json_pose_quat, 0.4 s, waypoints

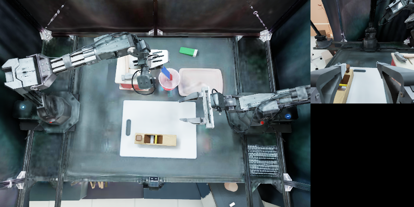R -31 -104 245, -8 98 -18, 100 7 -3, 54. L 146 -23 236, 2 -40 -92, 0 -92 40, 5. Camera -176 -12 974, 23 1 -97, 1 -100 -1
{"right": {"position": [-0.031, -0.104, 0.245], "rotation": [0.475, -0.530, -0.558, -0.427], "gripper": 0.054}, "left": {"position": [0.146, -0.023, 0.236], "rotation": [0.205, 0.979, 0.001, 0.012], "gripper": 0.005}}

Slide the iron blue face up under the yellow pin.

{"right": {"position": [-0.040, -0.073, 0.189], "rotation": [0.522, -0.488, -0.489, -0.499]}, "left": {"position": [0.127, -0.001, 0.307], "rotation": [0.352, 0.936, 0.004, 0.002], "gripper": 0.000}}
